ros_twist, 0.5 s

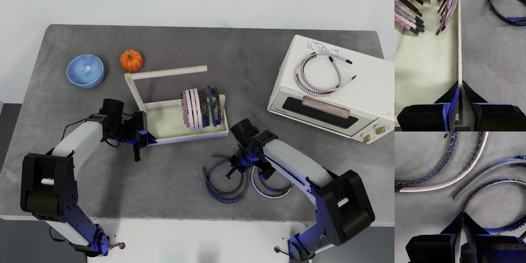R 262 -126 17, 4 16 -99, -73 68 8, 2. L 332 157 34, 8 -63 -77, -99 -14 1, 5. Camera 4 0 929, 38 1 -93, 1 -100 -1

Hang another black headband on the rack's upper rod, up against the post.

right_twist: {linear: {x: 0.000, y: -0.001, z: 0.086}, angular: {x: 0.00, y: 0.00, z: 0.00}}
right_gripper: {position: 0.000}
left_twist: {linear: {x: 0.002, y: -0.004, z: 0.006}, angular: {x: -0.02, y: -0.01, z: 0.00}}
left_gripper: {position: 0.000}
